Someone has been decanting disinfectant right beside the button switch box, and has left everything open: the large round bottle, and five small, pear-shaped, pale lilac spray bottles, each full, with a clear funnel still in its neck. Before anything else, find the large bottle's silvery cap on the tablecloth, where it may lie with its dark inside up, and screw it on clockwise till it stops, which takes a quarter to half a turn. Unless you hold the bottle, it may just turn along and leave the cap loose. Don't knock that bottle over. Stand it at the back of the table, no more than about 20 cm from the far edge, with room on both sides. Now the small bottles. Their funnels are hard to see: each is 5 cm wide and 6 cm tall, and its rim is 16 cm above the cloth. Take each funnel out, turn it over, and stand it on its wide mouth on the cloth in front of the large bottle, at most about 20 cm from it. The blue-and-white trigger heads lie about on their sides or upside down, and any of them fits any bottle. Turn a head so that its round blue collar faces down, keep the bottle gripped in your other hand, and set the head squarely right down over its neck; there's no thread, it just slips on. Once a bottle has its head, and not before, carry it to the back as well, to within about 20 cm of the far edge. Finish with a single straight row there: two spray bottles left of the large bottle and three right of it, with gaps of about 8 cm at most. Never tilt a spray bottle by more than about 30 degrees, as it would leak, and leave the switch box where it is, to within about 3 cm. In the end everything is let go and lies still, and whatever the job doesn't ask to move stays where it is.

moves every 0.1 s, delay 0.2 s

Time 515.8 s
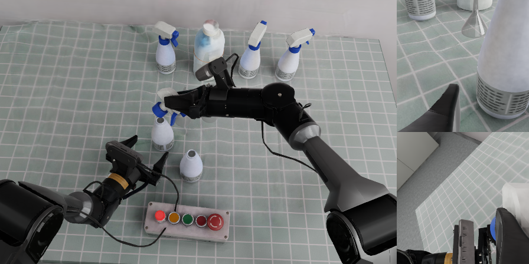C564 R487651338406529520535564568025 L475697333545532583588499453082

L499504497
L500503498
L500502499
hold
hold
hold
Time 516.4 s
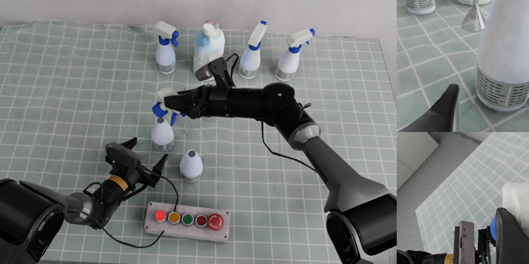C564 R487651338406529520535564568025 L475698332545534583588499453082

R499502500503498497490 L501501502
R498505501505496494490 L502502504
R496508502509493490490 L504502507
R495510503511492487490 L506501510
R495512504513491485490 L508500513
R495512504513491484490 L509500513
R496512504513491484490 L508501513
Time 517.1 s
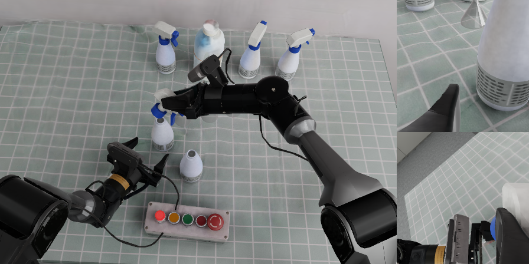C564 R485654339409538515535552578025 L476700334545534582588499452082

R496512504513491484490 L507502513
R496512504513491484490 L507503513
R496512505513491484490 L507503512
R496512505513491484490 L507503512
R496512506514491484490 L506503513
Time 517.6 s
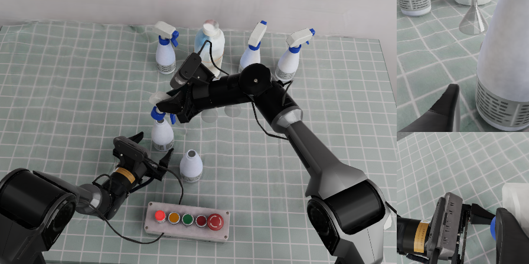C564 R483658340417555510532531590025 L479701338546533582588499452082

R497511506513492485490 L506503513
R497510506511493486490 L505502511
R498508506509495488490 L504501510
R499507506509495489490 L504501509
R499506506509495490490 L504501509
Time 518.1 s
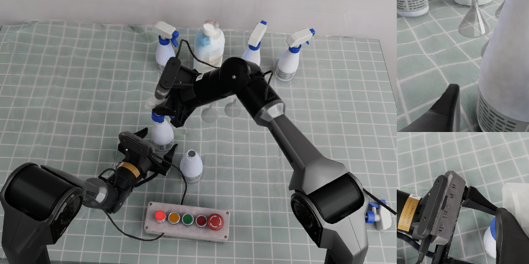C564 R480663341429570509523512597025 L481702341546534582588499452082

R498506506509495490490 L504502509
R499504505507497493490 L503501508
R500502504505499496490 L502500506
R501500504503501498490 L502499504
R501498504 L501499503
